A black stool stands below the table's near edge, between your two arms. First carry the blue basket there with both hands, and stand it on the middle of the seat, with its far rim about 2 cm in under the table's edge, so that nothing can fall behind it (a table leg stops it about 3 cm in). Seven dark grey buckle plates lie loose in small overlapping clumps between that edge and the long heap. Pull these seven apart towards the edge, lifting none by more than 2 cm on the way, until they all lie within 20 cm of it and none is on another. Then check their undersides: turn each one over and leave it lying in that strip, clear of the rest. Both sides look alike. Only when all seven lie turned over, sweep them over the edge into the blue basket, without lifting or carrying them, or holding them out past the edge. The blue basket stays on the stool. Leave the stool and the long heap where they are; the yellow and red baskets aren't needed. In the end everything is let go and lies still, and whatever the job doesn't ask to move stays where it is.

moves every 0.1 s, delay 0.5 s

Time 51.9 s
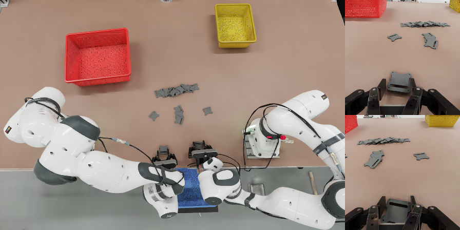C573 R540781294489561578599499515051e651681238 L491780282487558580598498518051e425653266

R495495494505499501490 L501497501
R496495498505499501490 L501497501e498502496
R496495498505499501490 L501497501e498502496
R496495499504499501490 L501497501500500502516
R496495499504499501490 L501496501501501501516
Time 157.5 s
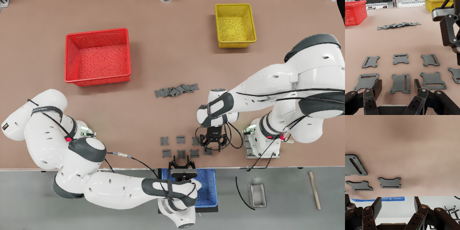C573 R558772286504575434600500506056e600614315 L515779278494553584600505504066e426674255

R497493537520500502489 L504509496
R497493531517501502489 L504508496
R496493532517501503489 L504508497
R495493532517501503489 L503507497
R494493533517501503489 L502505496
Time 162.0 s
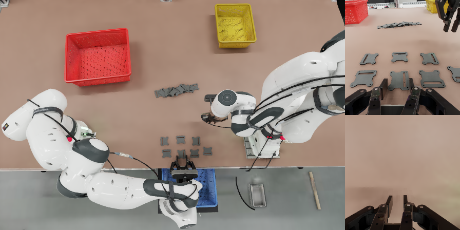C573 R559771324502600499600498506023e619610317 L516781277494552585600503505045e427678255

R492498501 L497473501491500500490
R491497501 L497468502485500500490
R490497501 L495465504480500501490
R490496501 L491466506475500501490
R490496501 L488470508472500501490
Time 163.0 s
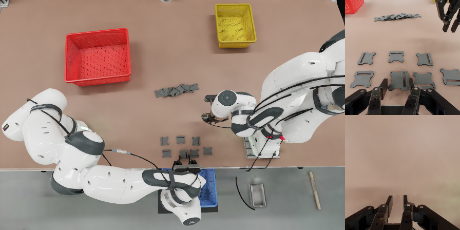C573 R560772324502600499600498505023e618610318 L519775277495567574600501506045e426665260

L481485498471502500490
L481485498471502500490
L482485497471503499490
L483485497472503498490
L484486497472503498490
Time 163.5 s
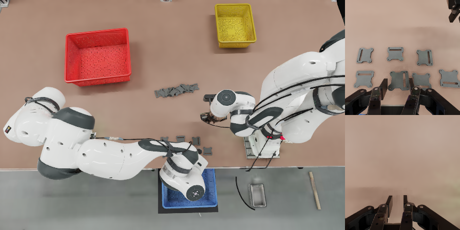C573 R558771324501600499600499506023e618610318 L520771279494590542600503508045e425646275

L484486497472503498490
L485487497473503498490
L485488497473503497490
L486489496474503497490
L486490495474503496490
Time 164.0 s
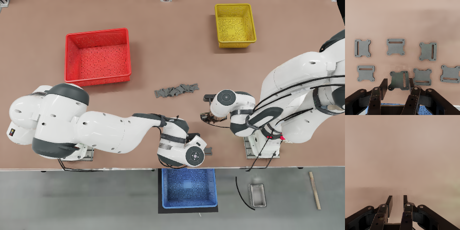C573 R558771324501600499600499506023e618610318 L519771280495599511600504508045e424638287

L487491495475502496490
L488492495475502496490
L488495495475503497490e499502540
L488498493474503498490e503509541
L490501493473503498490
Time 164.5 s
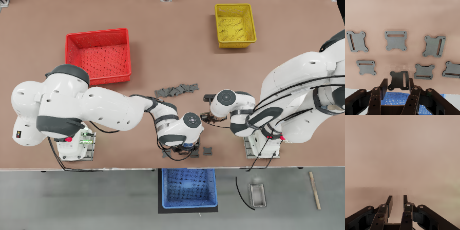C573 R558771324501600499600499505023e618610318 L518770280497596471600506507045e424636303

L492503492473503498490
L496503491472503497490
L498502490476503497490
L499501490480503497490
L500501489487503497490
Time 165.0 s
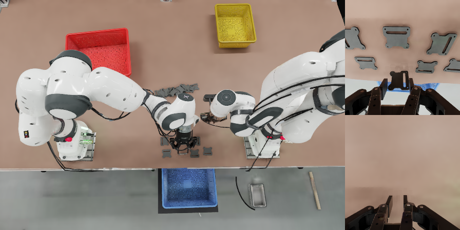C573 R558771324501600499600499506023e618610318 L516770280501581441600505508045e426638317

L499501488493503497490
L498498488497503497490
L496498488499503498490
L495497489499503498490
L495497491499503498490
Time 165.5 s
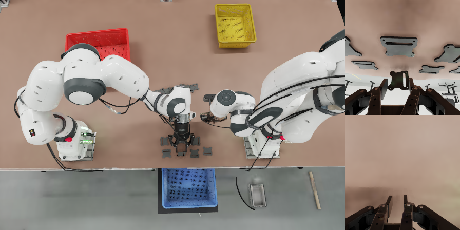C573 R558771324501600499600499506023e618610318 L515773281502563422600505507045e429646329

L495497491499503498534
L495497492499503498534
L495497493500502498534
L495498495500502499523
L495498498500501500510
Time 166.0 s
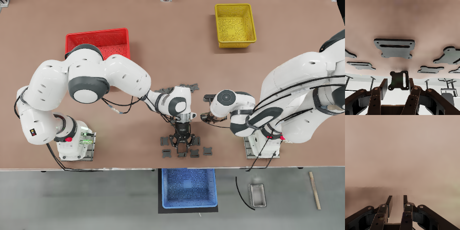C573 R558771324501600499600499506023e618610318 L516774280503559420600505507045e430649331

L495499499
L495499500
L496499501
L497498501
L499498501
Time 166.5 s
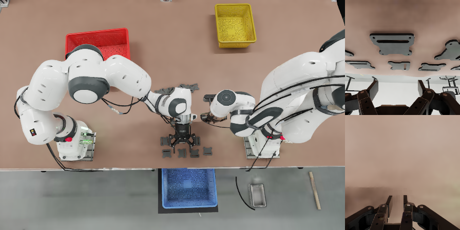C573 R558771324501600499600499506023e618610318 L516773278502559419600503504079e431649331

L499497502
L499497502
L499497501
L499498501
L495497506504500500500
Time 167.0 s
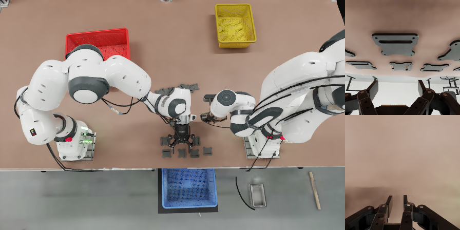C573 R558771324501600499600499506023e618610318 L515773278501559419600503504079e430649331

L492496512507500500500
L485495524515500501487
L479495534521500501487
L472498541527501502477
L469499544530502503489
L476500532524502503490
L477501532524501502489
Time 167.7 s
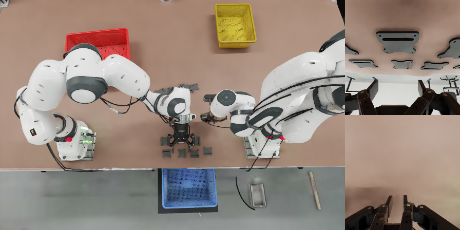C573 R558771324501600499600499506023e618610318 L514772280502561421600503505078e428645329

L476504535525501502489
L481506529521501502491
L480503532522501502490
L479502536524501502490
L485501530520501502489
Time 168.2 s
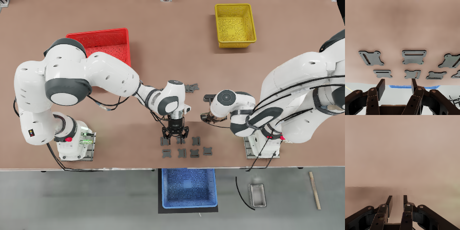C573 R558771324501600499600499506023e618610318 L506770293501580440600502505054e420634323

L485499529520501501489
L486499528520501501489
L487500529520501500491
L492499520515501500500
L494499517514501499500
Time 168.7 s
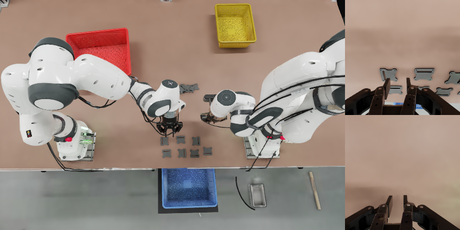C573 R558771324501600499600499506023e618610318 L497772305498592461600504505034e415628318

L496499516514501500500
L497499517514501500500
L499498514513501499500
L500497513512501499500
L501497511511501499500
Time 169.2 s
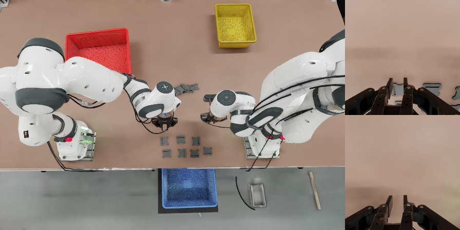C573 R558771324501600499600499506023e618610318 L491772313497597476600505505023e411624314

L501497511511501499500
L502497511512501499500
L503497509511501498500
L505497506508501498500
L507497504506501498500
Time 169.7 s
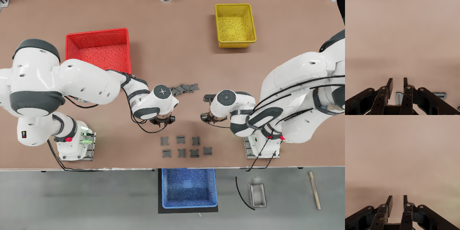C573 R558771324501600499600499506023e618610318 L487773318495599489600505505023e409623311

L508497504505501498500
L508497504505501498500
L508497503505502498500
L507498501504502498500
L505498500
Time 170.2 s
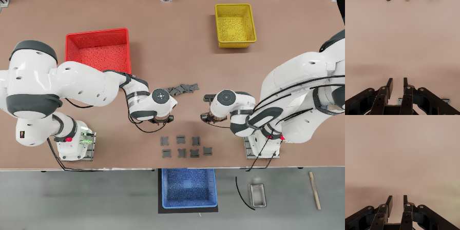C573 R558771324501600499600499506023e618610318 L486773320495600496600506506023e408622310

L503499501
hold
L500500502
hold
hold
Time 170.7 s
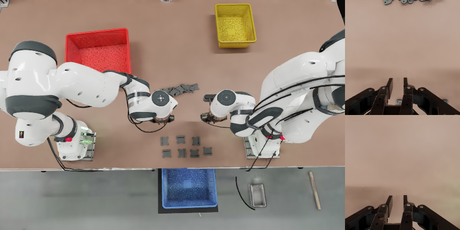C573 R558771324501600499600499506023e618610318 L488772321496600500600504504023e408622309

hold
hold
R496500498503499501500 L501500498502500501500
R493500496506499501500 L501501496506500501500
R485500490513497502500 L501501490512500501500
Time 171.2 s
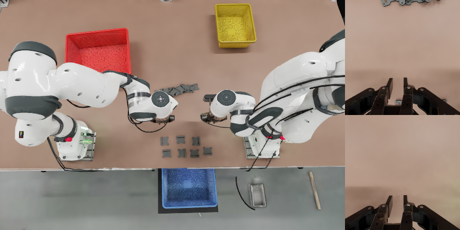C573 R558771324501600499600499506023e618610317 L488772322497600501600503504023e408622308

R479501486519497502500 L501501485517500501500
R471501483523496503500 L500501480521500501500
R465501482525496503500 L499503479522500502500
R460502483526496503500 L499504482523500503500
R456502482526496504500 L501505486524500503500
R456503481524496504500 L505507490525500503500
R457505480524496504500 L508508491526500503500
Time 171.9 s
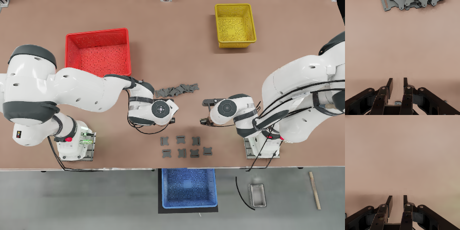C573 R555771321499599511599500511023e617610315 L488771320497599514600503504023e408622305

R466505485516497504500 L509509496519500503500
R470511487514498504500 L510515498517500502500
R474515492513498504500 L510519502515500502500
R478513497511499504500 L508517505512499502500
R480513495508499505500 L508517505510499502500
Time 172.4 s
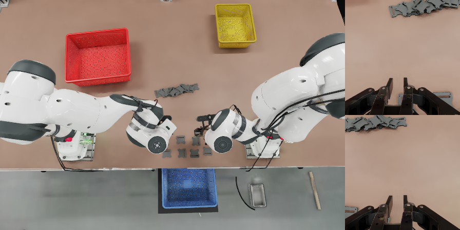C573 R545770313493589545598498519023e606613313 L486770311496590544600502504023e408623292

R481512497505500505500 L508516505508500502500
R482511499504500505500 L507516505507500502500
R483511501504500505500 L506516505506500502500
R484509501503500506500 L505514504505499502500
R485509501503500506500 L505513504505500502500
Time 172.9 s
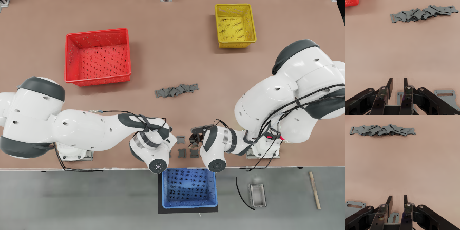C573 R540774309492582556597495522023e593617313 L487774308496582556600502504023e411628284

R485509501503500506500e485509496 L505513504504500501500
R485508502503501506500e487509495 L505513503504500501500
R484507501502500506500 L505514503503500501500
R484506500501500506500 L506513502503500501500
R484506500501500506500 L506513502503500501500
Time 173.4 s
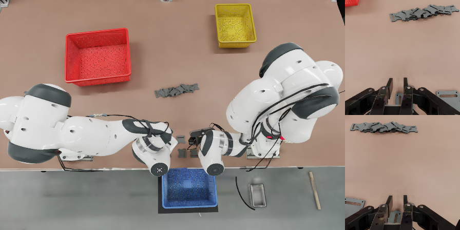C573 R540778309491581558597494523023e587621314 L487777309495581559600503504023e414631282

R485505500501500505500 L506512501
R485504500501500505500 L506511501
R485503499501500505500 L506510501
R485502500501500506500 L506509501
R485501500501500506500 L505508501
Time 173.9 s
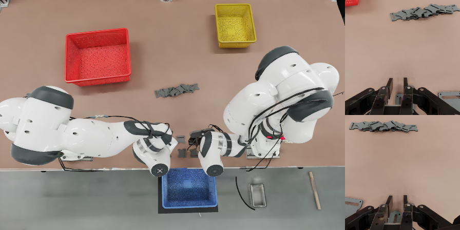C573 R540780309491580559597494523023e584622312 L487779309495580560600503505023e415632281

R488501501501501505500 L503506501
R492502501501501503500 L501503501
R500500500500500500500 L500500500
R500500500500500500500 L500500500500500500500
hold
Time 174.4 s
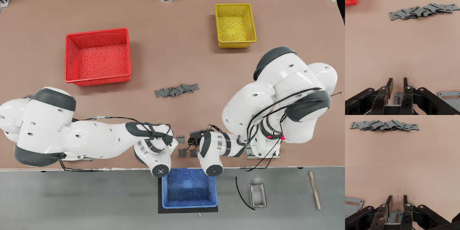C573 R538781309489580559597496523023e583623313 L488781309495579561600503504023e417634280

hold
hold
R501501500 L498501500
R501502500 L498503501
R501502500 L498504502
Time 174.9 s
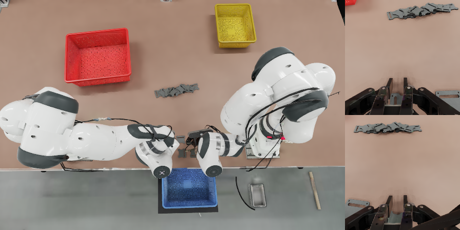C573 R536780309488579560597498522023e582624312 L489781309495579562600503504023e418635278

R501502500 L498504502
R502502496 L499504499
R502502493 L499504496
R502502485 L501504488
R502502477 L503505480
R503502470 L505504472
R504501465e496504482 L505504467
R506502464e497504480 L504504464
R507502464499503498500 L503506465499497502500
R507502466499503498500 L502507466498497502500
R507503468499504498500 L502508467498497502500
R507502469499504498500 L501508466497497502500
R507503468499504498500 L501509465497496502500
